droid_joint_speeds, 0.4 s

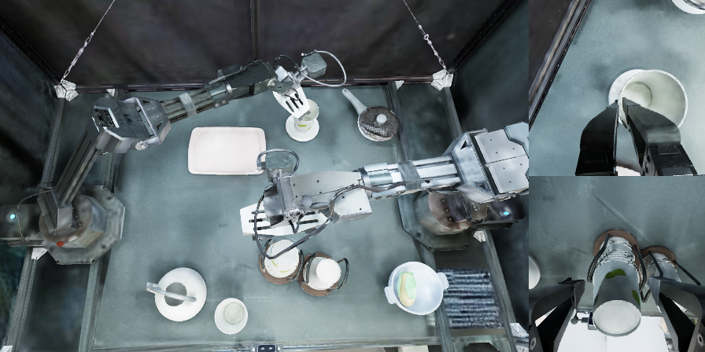R joints 7 15 -17 2 92 94, -69 -36 213, -2 -1 -100, 8 -100 1, 60. L joints 29 46 -37 -2 50 1, 308 -113 82, 21 -46 -86, -88 -47 3, 1. Camera -175 9 838, 34 -2 -94, -4 -100 1

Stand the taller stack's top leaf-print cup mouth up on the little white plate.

[0.00, 0.00, 0.00, 0.00, 0.00, 0.00, 0.00, 0.00, 0.03, 0.04, 0.00, -0.06, 0.01, 1.00]
